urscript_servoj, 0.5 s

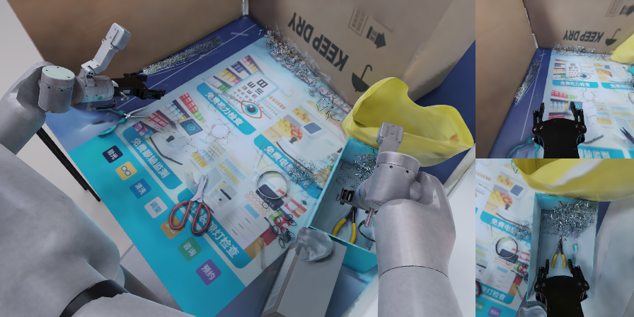R joints 74 72 -88 -94 103 56 -18, 451 -393 110, 32 5 -95, 17 -99 0, 50. L joints 6 22 2 -126 -32 60 12, 464 204 142, 81 -16 -56, -19 -98 0, 70. Camera 46 -336 806, 44 28 -85, 54 -84 0
servoj([1.2913, 1.2647, -1.5289, -1.6418, 1.7979, 0.9861, -0.3219]) # right
rq_move(74) # right
servoj([0.1129, 0.3823, 0.0397, -2.1951, -0.5643, 1.0455, 0.2160]) # left
rq_move(0) # left

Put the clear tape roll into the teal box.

servoj([1.3310, 1.1673, -1.5187, -1.8723, 1.9562, 1.0017, -0.5450]) # right
rq_move(171) # right
